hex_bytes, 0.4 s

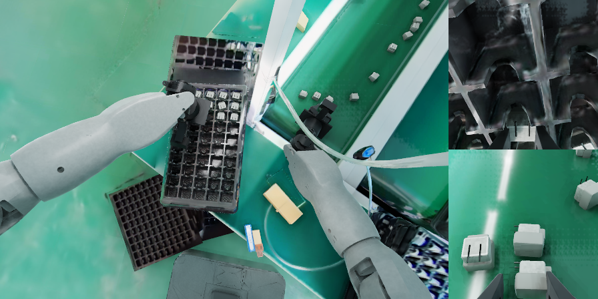R 323 929 337, 51 43 75, 82 1 -57, 29. L -91 801 277, 6 98 17, -96 1 27, 17. Camera 918, -1 98 21, 100 1 0

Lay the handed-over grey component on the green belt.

91F7C16FB8028D780DA997D67E36F27FE808800E33
